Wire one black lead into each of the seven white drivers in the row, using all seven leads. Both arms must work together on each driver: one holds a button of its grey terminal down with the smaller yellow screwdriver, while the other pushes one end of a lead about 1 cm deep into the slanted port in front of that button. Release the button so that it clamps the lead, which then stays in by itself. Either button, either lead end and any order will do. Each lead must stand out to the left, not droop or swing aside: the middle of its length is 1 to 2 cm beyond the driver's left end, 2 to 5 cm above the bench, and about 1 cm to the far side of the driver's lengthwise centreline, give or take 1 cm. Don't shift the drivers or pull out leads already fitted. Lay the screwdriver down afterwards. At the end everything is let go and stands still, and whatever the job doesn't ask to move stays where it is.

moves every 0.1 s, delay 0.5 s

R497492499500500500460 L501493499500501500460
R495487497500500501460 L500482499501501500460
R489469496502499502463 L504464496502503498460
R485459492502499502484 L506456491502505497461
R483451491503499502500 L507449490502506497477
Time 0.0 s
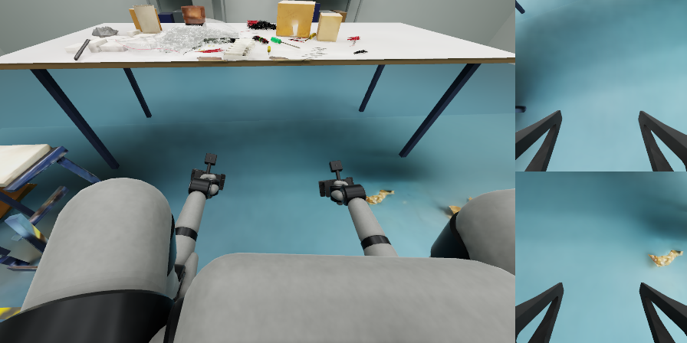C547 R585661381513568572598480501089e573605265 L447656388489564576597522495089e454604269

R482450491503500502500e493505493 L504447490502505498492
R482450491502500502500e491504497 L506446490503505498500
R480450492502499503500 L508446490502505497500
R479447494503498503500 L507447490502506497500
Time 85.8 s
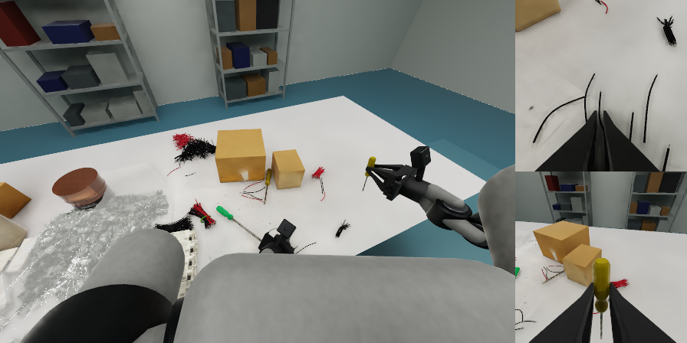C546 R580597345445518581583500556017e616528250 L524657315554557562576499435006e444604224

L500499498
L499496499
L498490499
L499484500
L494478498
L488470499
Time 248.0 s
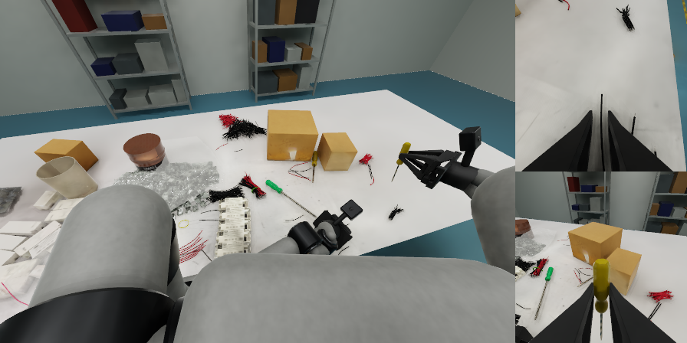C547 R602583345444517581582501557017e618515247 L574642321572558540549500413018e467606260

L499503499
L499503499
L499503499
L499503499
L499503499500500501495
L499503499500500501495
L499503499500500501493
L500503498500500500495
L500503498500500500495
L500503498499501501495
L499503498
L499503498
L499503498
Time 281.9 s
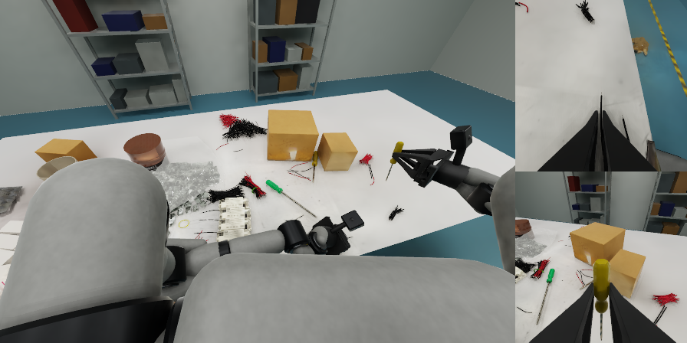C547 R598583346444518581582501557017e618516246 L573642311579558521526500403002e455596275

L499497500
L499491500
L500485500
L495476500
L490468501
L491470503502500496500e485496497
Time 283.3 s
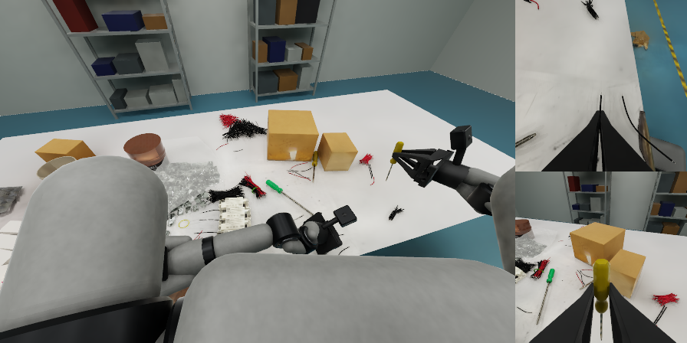C547 R598583346444518581582501557017e618516246 L563636310576562520526500403002e447592274

L506484503502501496500
L507485503502500495500e501503498
L508486502502500495500e502504498
L508486502502501496500
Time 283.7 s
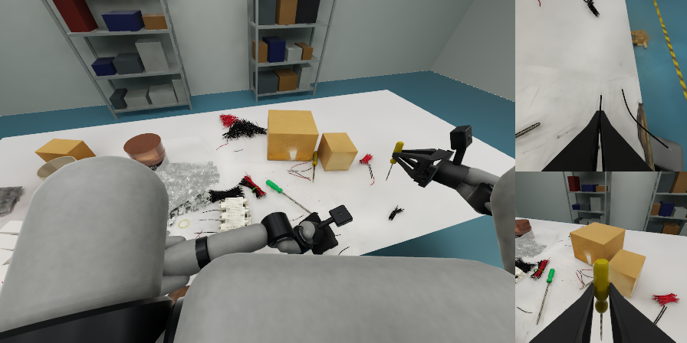C547 R598583346444518581582501557017e618516246 L560635309576562520526499403002e445592274

L508487500501501496500
L506490501501501497500
L504495500
L503497501
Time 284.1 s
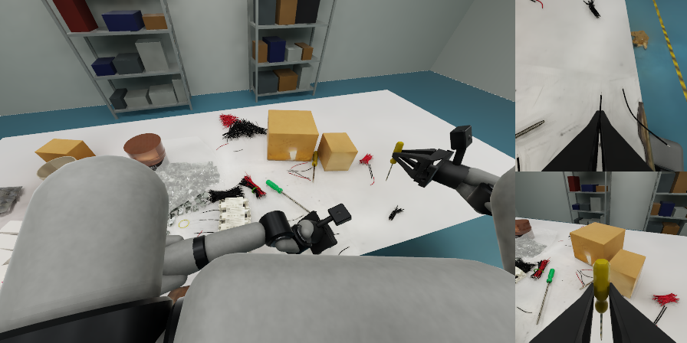C547 R598583346444518581582501557017e618516246 L559634310576562521526500404002e444591274

L502498500
L502498500
hold
hold
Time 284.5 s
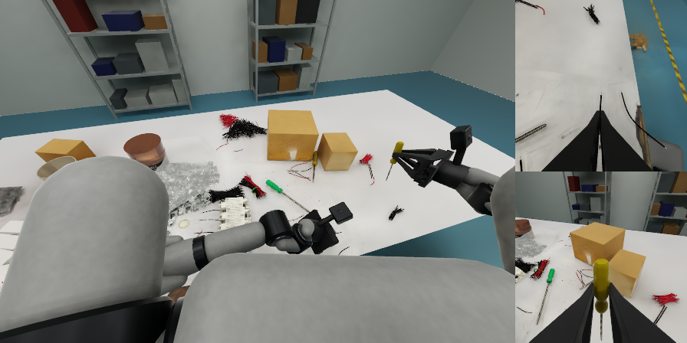C547 R598583346444518581582501557017e618516246 L560632310577560520526500403002e444591273

hold
hold
L492499499501500501500
L485497498502501503500
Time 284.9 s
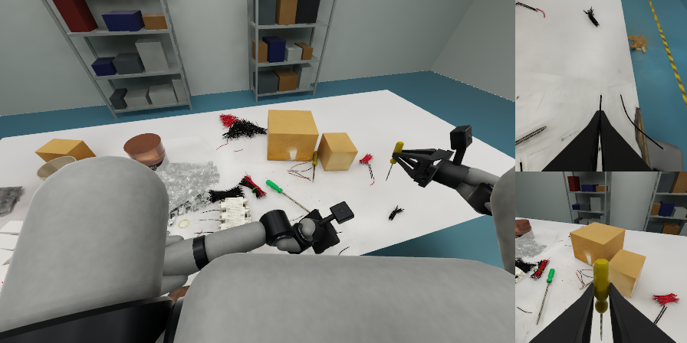C547 R598583346444518581582501557017e618516246 L561631310578560520525500403002e444591273

L472497498504502505500
L463496498505503507500
L462497494505504508500
R495502499 L462498495506504508500
R491502497500499501490 L460500495505503508500
R489503496 L459502496505503508500
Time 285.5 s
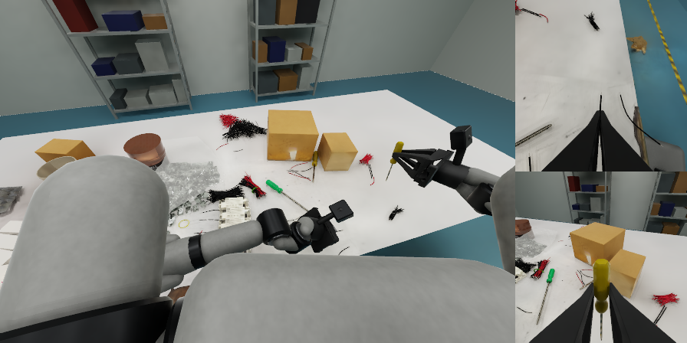C547 R598583346444518581582501557017e618516246 L558628310578559521525502403002e441589273

R491503497 L472502498504502505500e482467503
R483504495499498501490 L472503497504502505500e484464503
R474505491499496502490 L465502500505502506500
R467507488498495503490 L456504500506502509500
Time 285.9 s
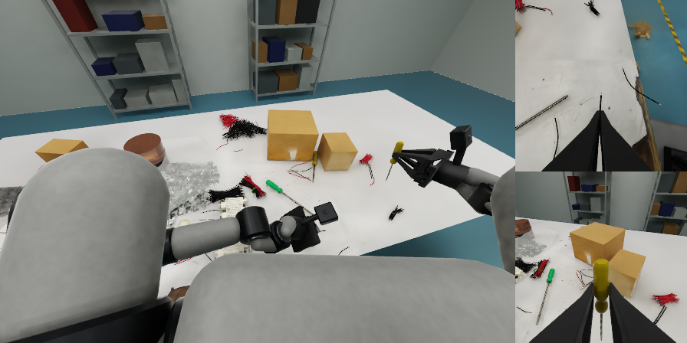C547 R597583346444517581582501557017e618516246 L542626308573565522519513403002e429576273

R479506493498497502490 L471502499504501506500
R478506493498497502490 L473502497504502505500e492467496
R471507490498496503490 L467501496505503506500e491460493
R462508488498495504490 L455502502507502509500
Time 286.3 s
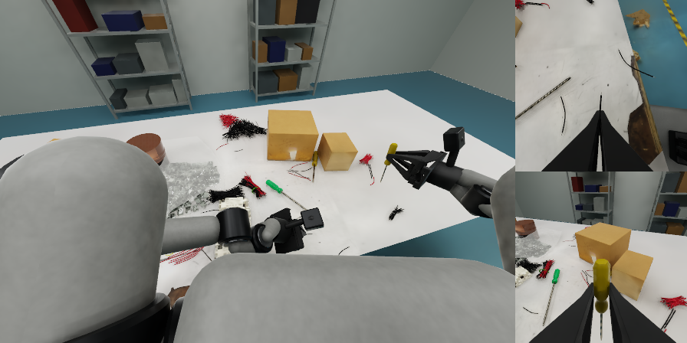C547 R591584344441517579581502559017e618516246 L533625306570567522513518403002e422565273

R475506493498497502490 L466503506506500507500
R476507492498497502490 L471504498504501506500
R471508490498496503490 L467503495505503506500e498469488
R463509487497495504490 L458503496506503508500e498463484
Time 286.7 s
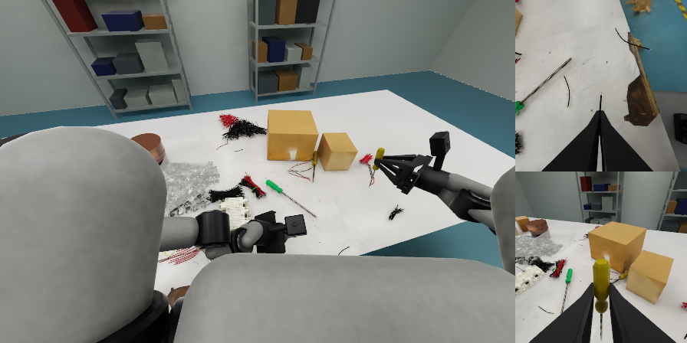C547 R582585341436517575577505564017e618516246 L522625303567571522507524403002e417552270

R475507492498497503490 L468502505506501507500
R476506492498497502490 L471502505506501506500
R470508490498496502490 L469503500507502507500
R462508487497495504490 L460505497508502510500
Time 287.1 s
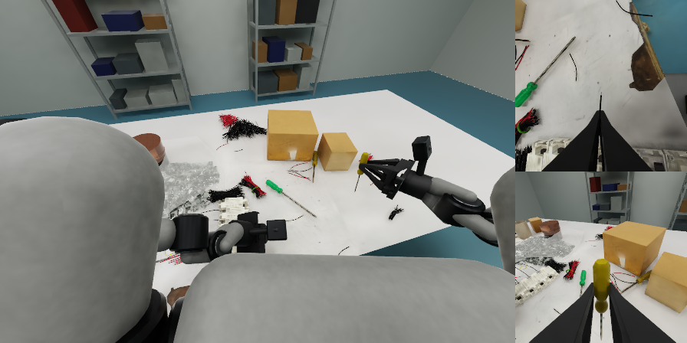C547 R570586338431517571572508568017e619518246 L509625303562574527502533406002e414540265

R475506492498497503490 L472504500506501507500
R476506492498497503490 L474503501506501506500
R470507490498496503490 L470503500508502507500
R461508486497494504490 L463504498509502509500
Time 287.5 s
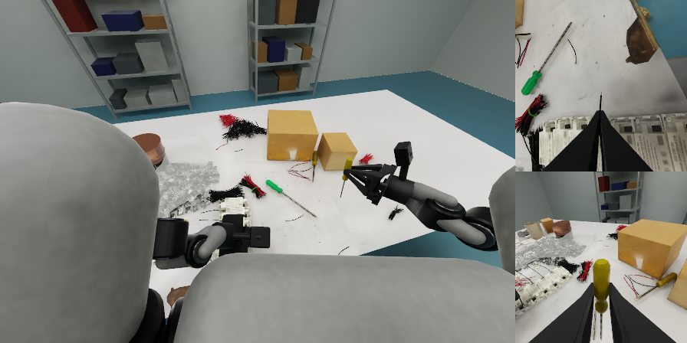C547 R557589334426516565567513573017e619522248 L497625303557576531493541409002e413529260

R474505491498496503490 L473504500507501506500
R476505492498497502490 L475503500507501506500
R470507490498496502490 L470502499508502508500
R462507487498495504490 L464503497509502509500
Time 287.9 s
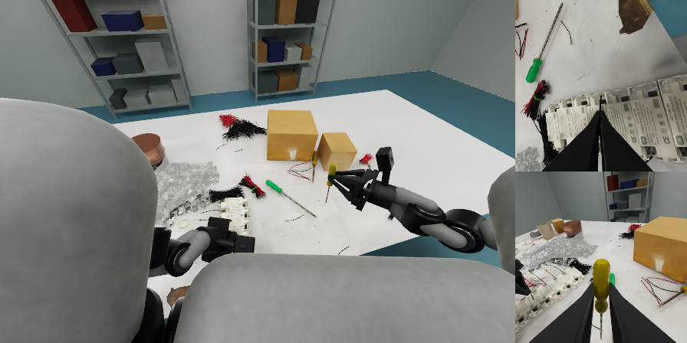C547 R546591330422515560562517577017e620526250 L487626302551578535485549414002e413524255

R474504491498497503490 L474502500507501506500
R474505491498497503490e496513511 L479504499505501504500
R469506490498496503490e494516514 L479504499506502505500
R463503491500494503490 L475506498507501507500
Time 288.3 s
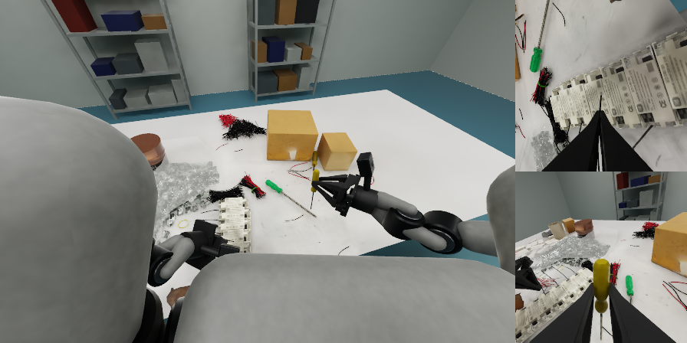C547 R535593327417514555556520580017e620532252 L477626301546579541477555420002e413520250

R475498497501496502490 L482504499505500504500
R475504494499497502490 L491506501503500502500
R470508492498496502490 L497509501
R462508490498494504490 L499511502502500502500
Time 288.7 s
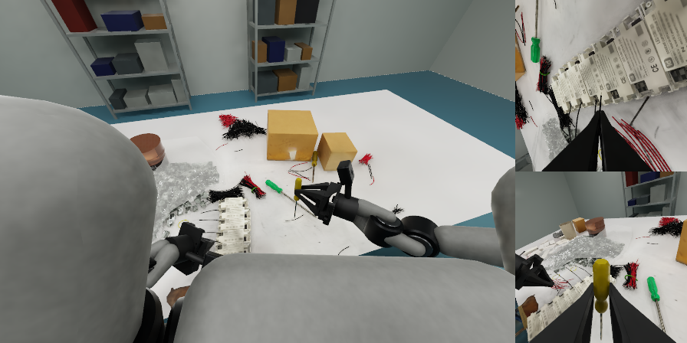C547 R525596322414513550552526582017e620538255 L469627301542578546471560425002e414518248

R475507493498497502490 L499508500
R475507494498497502490 L499506500
R470510494498496502490 L498506500
R462510492498495503490 L499506500
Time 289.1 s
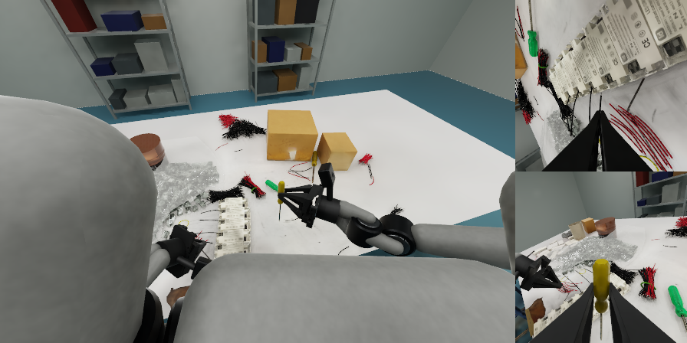C547 R512597320410510543544527586017e618547260 L465629301539577550467563430002e414518248

R475506495499497503490 L498505500
R475506495499497503490 L497504500
R470510495498496502490 L496503500
R463510492498494503490 L496502500
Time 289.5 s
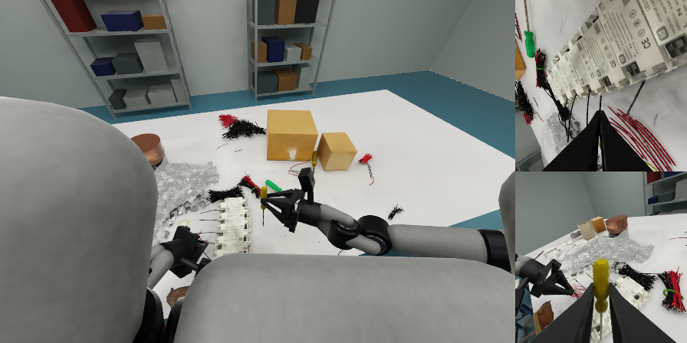C547 R503599318408509538539530587017e615555264 L466631302538577551466563430002e413520249

R474503495499496503490 L496502500
R479506496499497502490 L496502501
R480509496499497502490 L496502500
R479510494499497502490 L498502500
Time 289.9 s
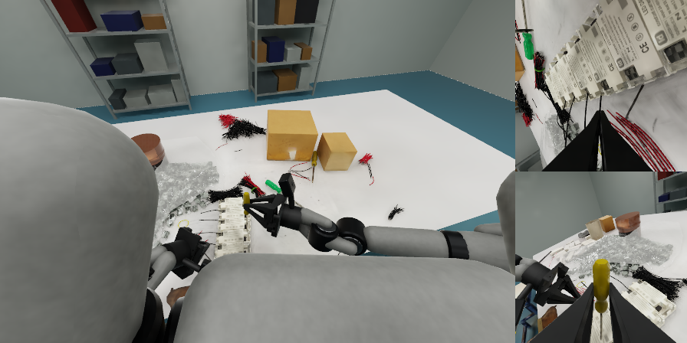C547 R490604316405507532532534589017e609565269 L466632301538577550465563430002e413521250

R482506494499497502490
R489503497
R493505498
R495508498
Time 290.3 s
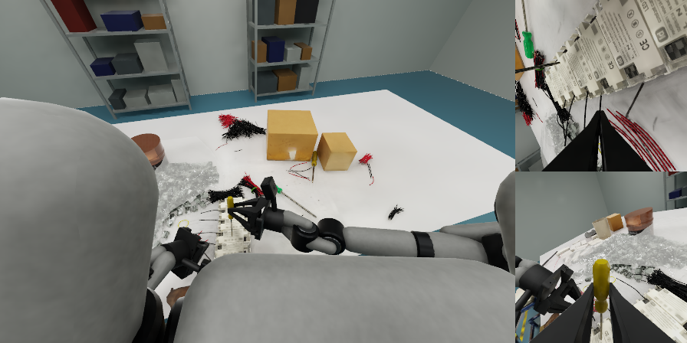C547 R481606314404504527527536589017e603573272 L466632302538577551466563430002e413521250

R495509497
R496507497
R496505498
R496505499
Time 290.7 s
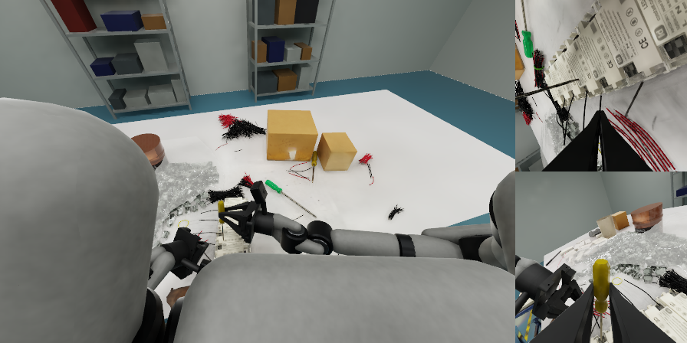C547 R476608313403503525525537590017e599577273 L465632302538577551466563430002e413521250

R496505499
R497502499
R498500499
hold
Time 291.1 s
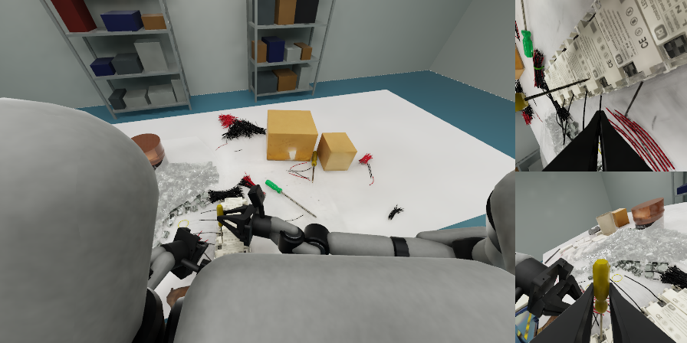C547 R475612313403504525525537590017e598579273 L465632302538577551466563430001e413521250

R498499499
hold
hold
hold
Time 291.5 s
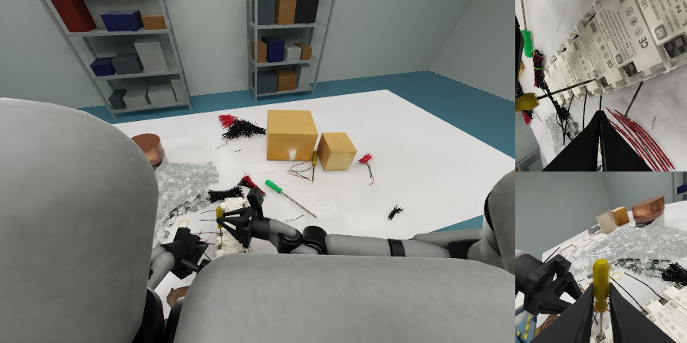C547 R474614312403504525525537590017e597580272 L465632302538577551466563430001e413521250

hold
R500503500 L502503498
R500505500 L505505498
R500506500 L506505498
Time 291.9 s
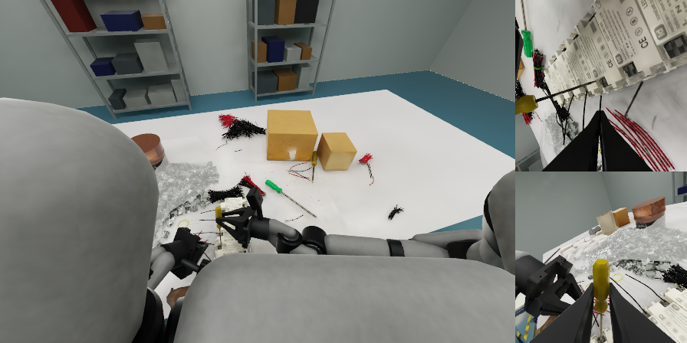C547 R474613312403503525524537590017e597581272 L465632302538577551466563430001e413521251

R499503499 L505503498
L502502498
L502501498
L502501498
L502501498
L502501499
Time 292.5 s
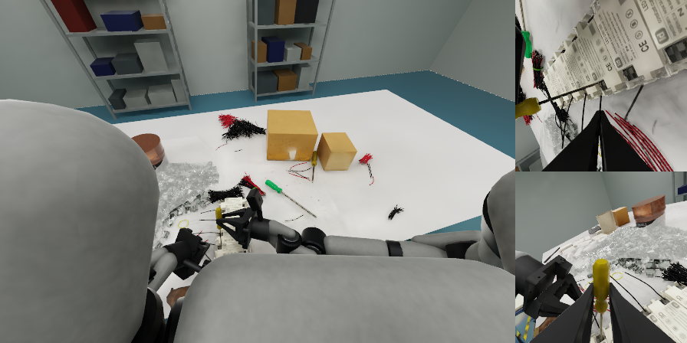C547 R474614312403503525524537590017e596581272 L466633302537577552466563430001e413522252

L501501499
hold
hold
hold
hold
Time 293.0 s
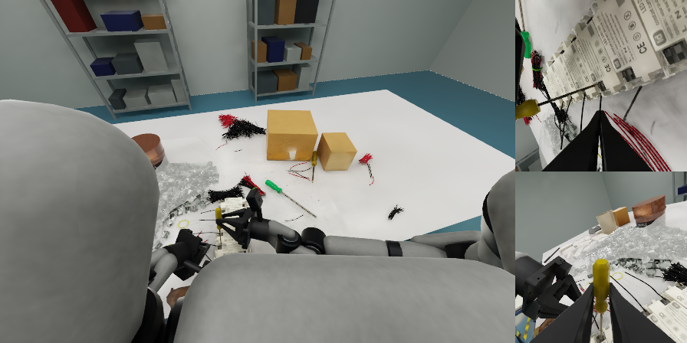C547 R474614312403503525524537590017e596581272 L466633301537577552466563430001e413523252

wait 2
R500502500 L501502501
R500503500 L500504503
R500505500 L500503503
R500508501 L498503502
R500506501 L498502501
R501505500 L498502501
R502505500 L498502502
R502505500 L498502502
R501504500 L498502501
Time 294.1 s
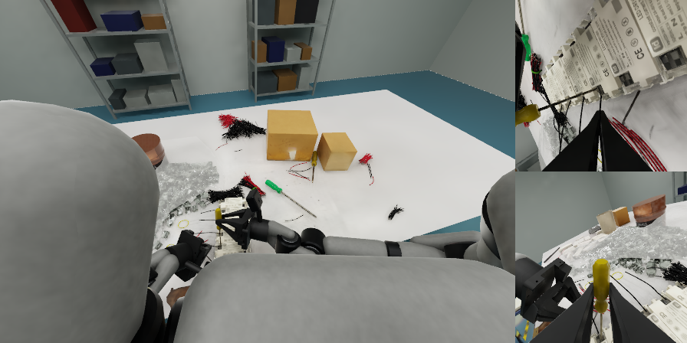C547 R474615312403503525524537590017e596582272 L467634301538577551466563430001e413523252

R501504500 L498501501
R501504500 L498501501
R501503500
R501503500
R500502500
hold
R501503500 L501501501
R502505499 L501500502
R501505499
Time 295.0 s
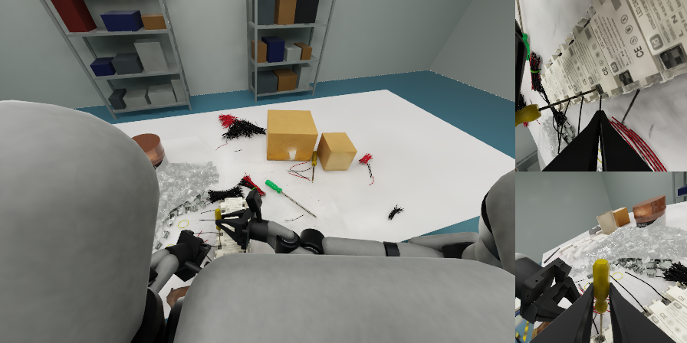C547 R473615312403502525524537590017e595582272 L467634301538577551466563430001e413523252

R501504499
R501503499
R501503499
R501503499
R501503499
R501503500
R501503500
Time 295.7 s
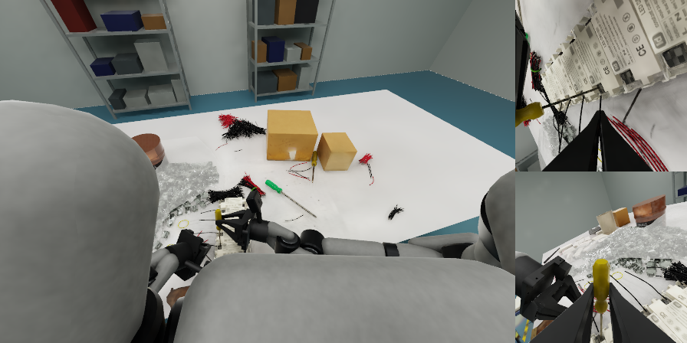C547 R473616312403502525524537590017e595583272 L467634301538577551466563430001e413524252

R501503500
R501503500
R501503500
R501503500
R500503500
R500502500 L501503499
R500502500 L503504498
R501502500 L503503499
R500502500 L502503498
R500502500 L501503498
R500502500 L501502498
L501502498
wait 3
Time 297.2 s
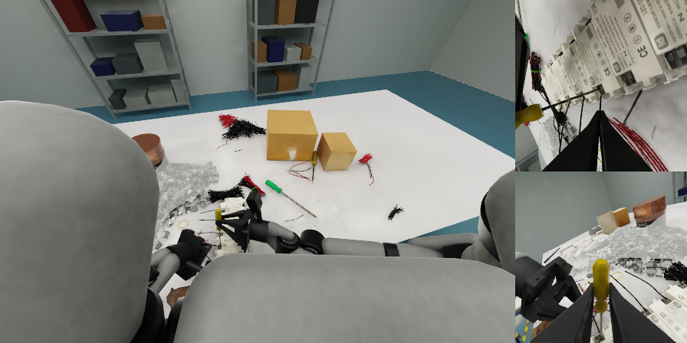C547 R473616312403502525524537590017e595583272 L467635301538577551466563430001e413524253

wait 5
L501502501
L502504502
L504505501
L503504501
L501502501501497504500
L500501501502495508500
L501501499502494509500
L503502496500495508500
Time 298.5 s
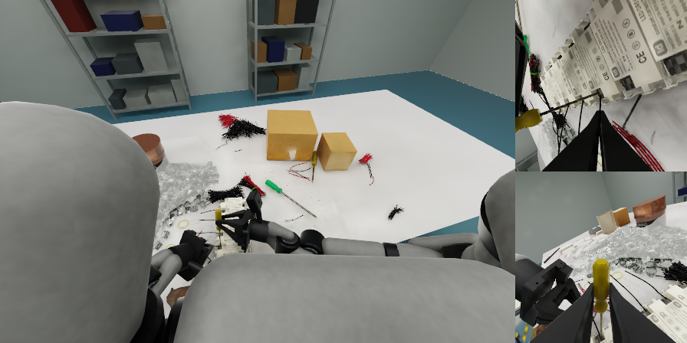C547 R473616312403502525524537590017e595583272 L469635301538577551466563430001e413525254

L503502496500495508500
L503502496500495509500
L503502496500497505500
L503502496
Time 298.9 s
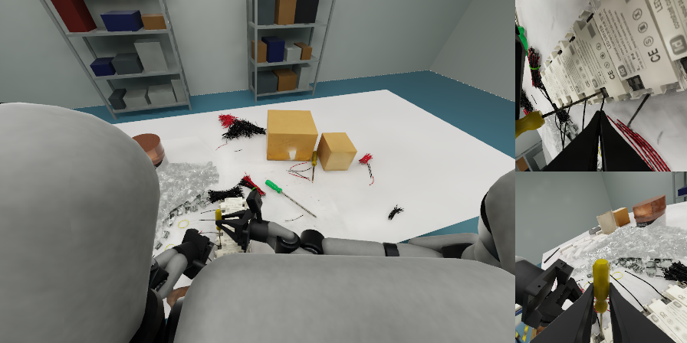C547 R473616312403502525524537590017e595583272 L468635303527578557465563431002e413528256

L502502497
L501502497
L501502497
L501502497
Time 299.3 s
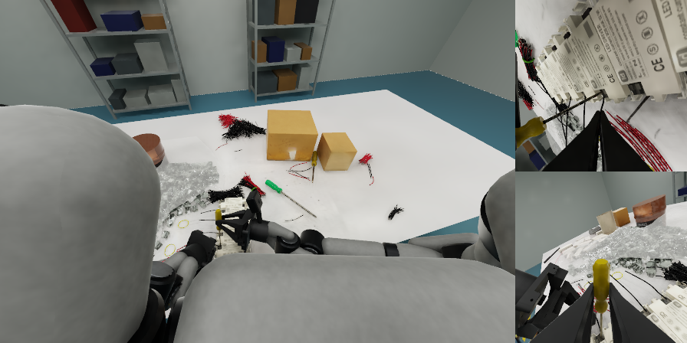C547 R473616312403502525524537590017e595583272 L469635303515579560463560430001e413531258

L502502497
L502502497
L501502497
L501502498
L501502498
L501502499
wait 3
L501502498
L502502496
L504503496
L505504497
L505503499
L504503499
L504503499
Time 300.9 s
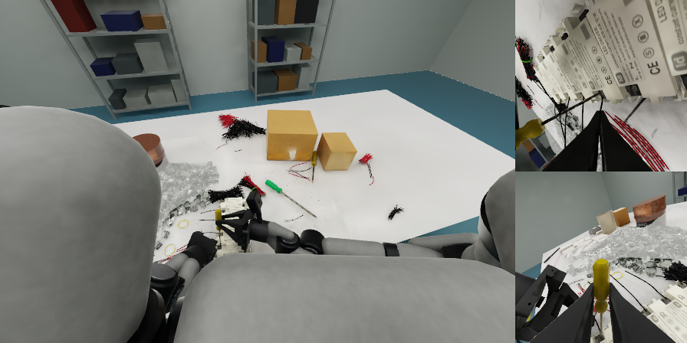C547 R473616312403502525524537590017e595583272 L469635302515579560463560429001e413532258

L503503499
L503502499
L503502499
L503502499
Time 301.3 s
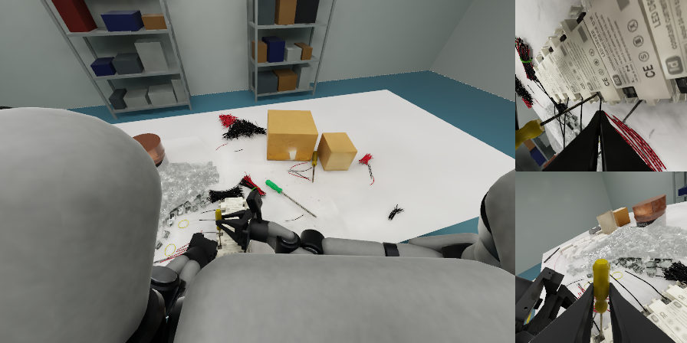C547 R473616312403502525524537590017e595583272 L469635301514579560463560430001e413533258

L503502499
L503502499
L503502499
L503502499
L503502499
L503502499
L503500499
L503498498
L502499499
L499498503
L499498504
L499499504
L500499504
L499498504
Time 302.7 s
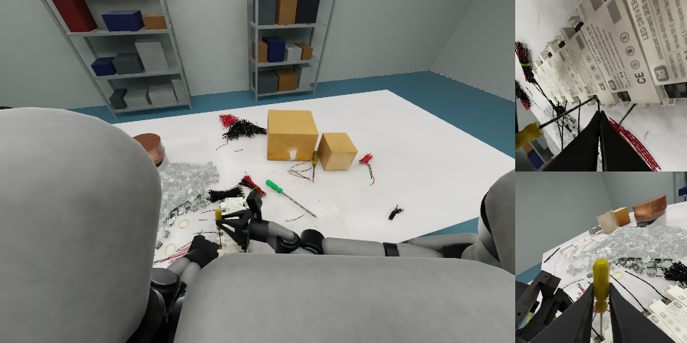C547 R473616312403502525523537590017e595583272 L470635300515580558463559429001e413533258

L499499504
L500500503
L500500503
L499500502
L499500502
L500500502
hold
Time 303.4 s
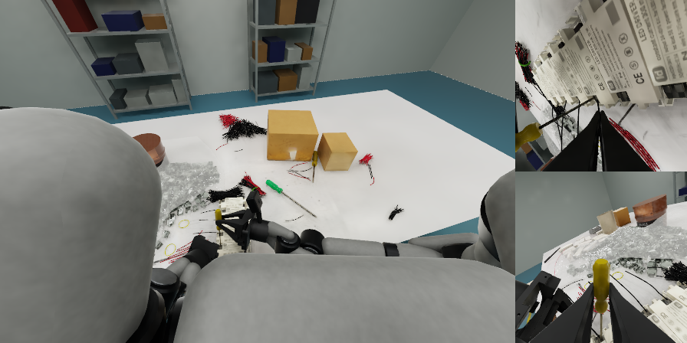C547 R473616312403502525523537590017e595583272 L470635300515580558463559428001e413533258

L500500503
L501501505
L501502503
L501502502
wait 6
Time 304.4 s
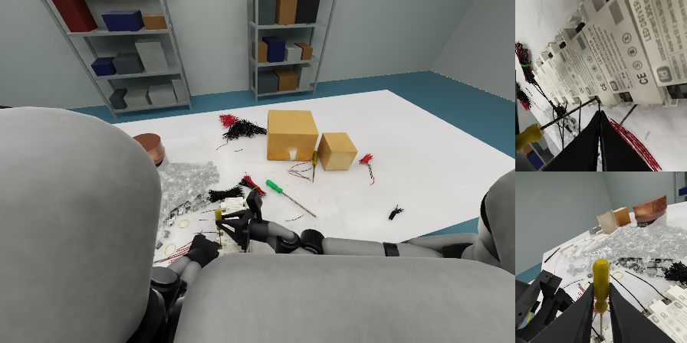C547 R473616312403502525524537590017e595583272 L471635300515580558463559429001e413533259

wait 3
R499499500
R498497501
R498495502
R497494502
R496492501
R495490502
R496487502 L500501500500500500508
R497484502 L500501500500500500508
R497479501501499503490 L500498498500500500507
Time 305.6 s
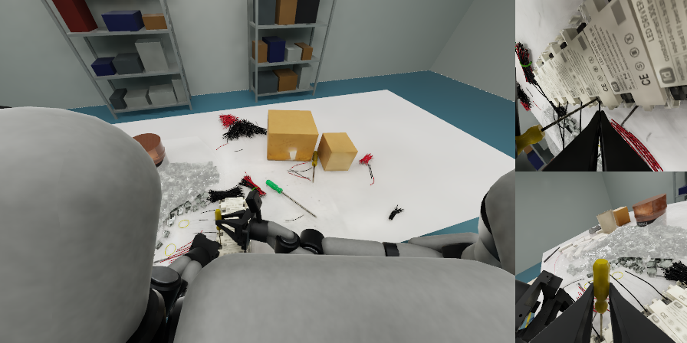C547 R473616312403503525524537590017e595583272 L471635300515580558463559429001e413533259

R497477502501499503490 L500495497
R496472502501500504490 L502490495
R496472502501500504490 L501488493
R496473501501500503490 L499482495
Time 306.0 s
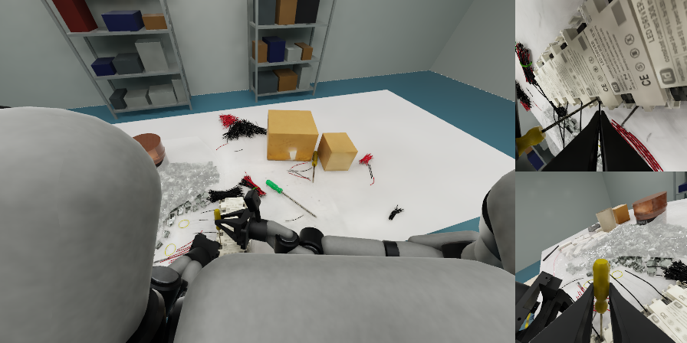C547 R473616312403505525525537590017e596582272 L471635301515580558463559429006e413533259

R497473502501500503490 L498476499
R497477501501500504490 L498484500
R497485501501500504490 L498495500
R497488501501500503490 L499501498
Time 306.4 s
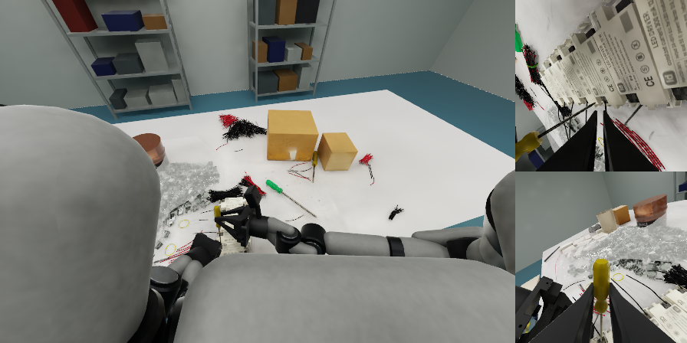C547 R473611312403505524524537590017e597579273 L472632299516579559463560429007e413530257

R496487501501500504490 L500501498
R496487501501500504490 L499501498
R496487501501499504490 L499501498
R497489501501500503490
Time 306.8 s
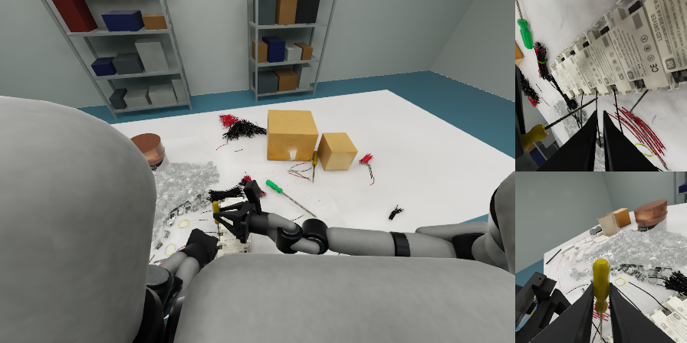C547 R473607312403506524525537590017e598578274 L472626300516579559463560429007e413524253

R498493500
R499496500
hold
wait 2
R507499502 L504501500499499498512
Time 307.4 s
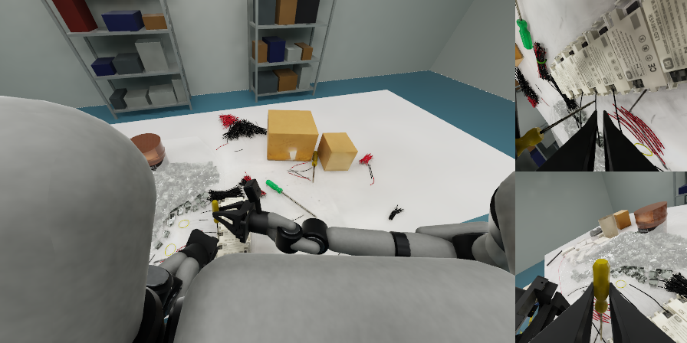C547 R473605312403504524524537590017e598578274 L472626299516579559463560429007e413524253

R515497503501502499490 L507501501497499496512
R527496505501504498490 L512501502495497492507
R535497507502505497490 L512501505495496491500
R537498508501505496490 L514501504495496490500
R536498508501505496490 L514502502495496490500
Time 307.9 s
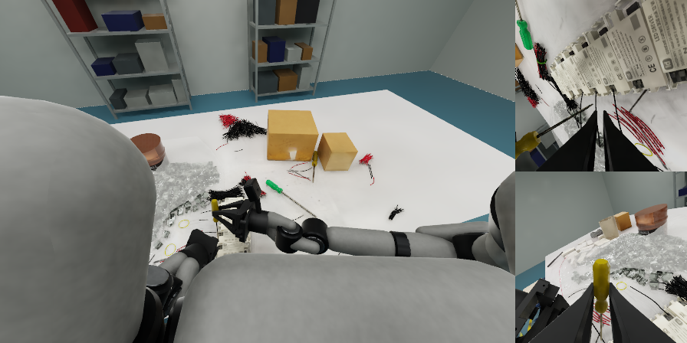C547 R473604313403503525524537590017e599576274 L472626299516579559463560429011e413524253

R536496507501505497490 L515501503495496489500
R537497507501505497490 L515501503495496489500
R526500504501504497490 L510501503497498493500
R525499503501503497490 L510501503497498493500
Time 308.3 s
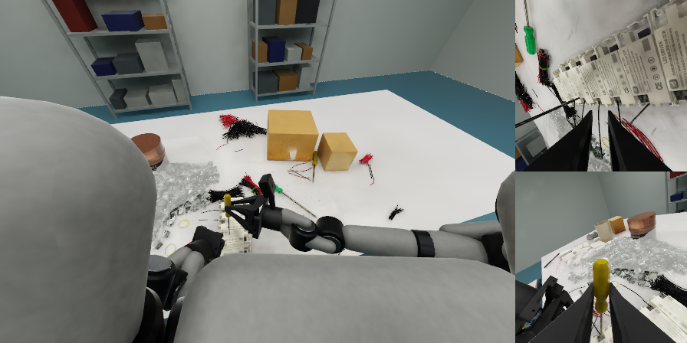C547 R483601314404504529529534590017e605570271 L477625300522581554471558424018e413525253

R530496504501504498490 L513502503496496490500
R537495507502505497490 L515502504495496489500e502505511
R526500505501503497490 L511502502496497493500e502502510
R524498506501503498490 L508500508498498494500
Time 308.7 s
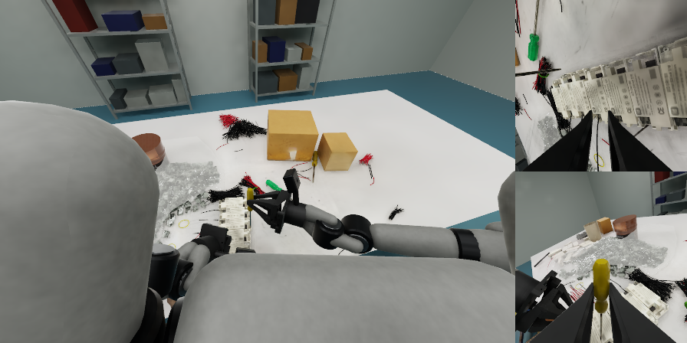C547 R497599318407507536537531588017e612559267 L482626301531582548482555418018e413526254

R529496508501505498490 L511500507497496491500
R537495510501506496490 L513501507496496490500
R525498507501504497490 L508504503497497494500
R524497508502504498490 L510504502497497494500
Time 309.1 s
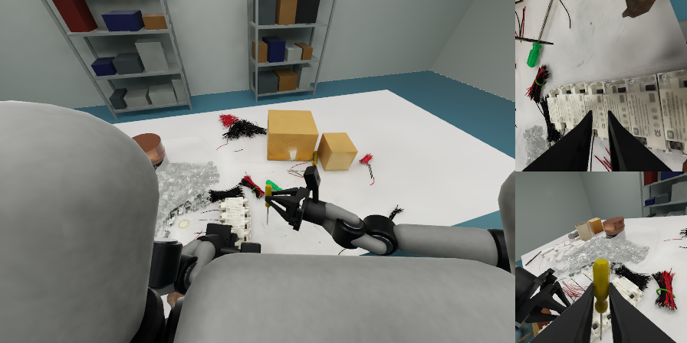C547 R510597320410510542544527586017e617549261 L489625301540581543493550414018e413527257

R528496510502505498490 L514504503496495492500
R537496513502506496490 L518503503495495490500
R525498508501504497490 L512504502496497493500e503508511
R525498508501504497490 L516505500497496494500e504514515
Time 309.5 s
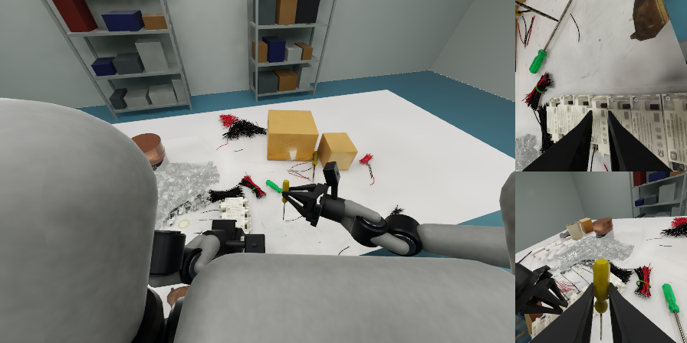C547 R522595323413512549550524583017e619540257 L494624302548578541501546411018e413529259

R530497510502505497490 L524503500497494494500
R538496513502506496490 L533503497495494492500
R526499508501504497490 L523503497496496494500
R525498508502504497490 L525502497497495494500
